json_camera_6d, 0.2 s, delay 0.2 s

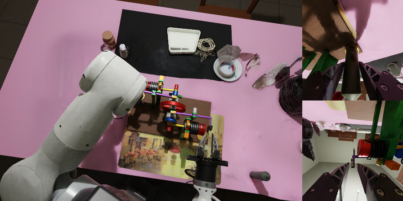R 219 138 769, 17 -95 26, -98 -14 12, 20. L -60 -39 951, 36 -14 92, -77 -60 20, 37. Camera 960, 0 -33 -95
{"right": {"position": [0.219, 0.138, 0.769], "rotation": [0.081, 0.274, 0.958, -0.983, -0.139, 0.122], "gripper": 0.020}, "left": {"position": [-0.060, -0.039, 0.951], "rotation": [-0.528, 0.785, 0.323, -0.771, -0.603, 0.205], "gripper": 0.037}}

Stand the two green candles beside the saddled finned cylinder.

{"right": {"position": [0.219, 0.138, 0.769], "rotation": [0.081, 0.274, 0.958, -0.982, -0.140, 0.123], "gripper": 0.020}, "left": {"position": [-0.060, -0.038, 0.956], "rotation": [-0.528, 0.786, 0.323, -0.772, -0.602, 0.203], "gripper": 0.000}}
